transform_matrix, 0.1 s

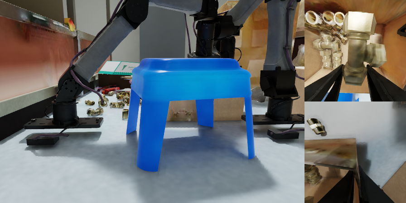R 266 -253 93, -3 0 -100, 0 -100 0, 7. L 184 -127 137, 21 -3 -98, 2 -100 4, 48. Camera -577 104 215, 98 -6 -21, -6 -100 0
right matrix: 1.000 -0.002 -0.025 0.266 -0.002 -1.000 -0.001 -0.253 -0.025 0.001 -1.000 0.093; gripper: 0.007
left matrix: 0.977 0.021 0.213 0.184 0.028 -0.999 -0.030 -0.127 0.213 0.035 -0.977 0.137; gripper: 0.048

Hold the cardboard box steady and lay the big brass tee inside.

right gripper: 0.001
left matrix: 0.980 -0.006 0.197 0.179 0.000 -1.000 -0.028 -0.156 0.197 0.027 -0.980 0.074; gripper: 0.006
